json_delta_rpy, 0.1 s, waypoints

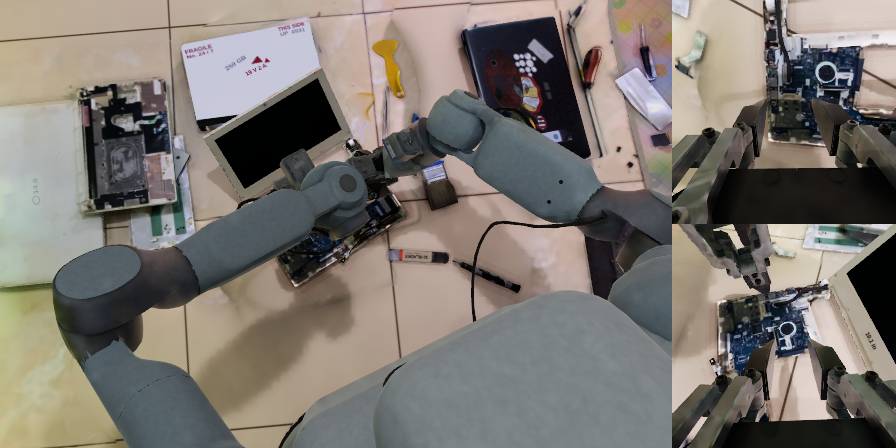R 372 -38 96, 5 74 -67, 100 -6 1, 30. L 349 53 98, 9 25 -96, 12 -96 -24, 39. Camera 138 70 1356, 15 -7 -99, -44 -90 0

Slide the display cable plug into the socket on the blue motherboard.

{"right": {"position": {"x": -1.7, "y": -2.9, "z": 3.5}, "rotation": {"roll": 0.1, "pitch": 0.5, "yaw": 0.5}, "grip": 0.30}, "left": {"position": {"x": -3.9, "y": -1.6, "z": 1.7}, "rotation": {"roll": 0.1, "pitch": 0.3, "yaw": -0.6}, "grip": 0.40}}
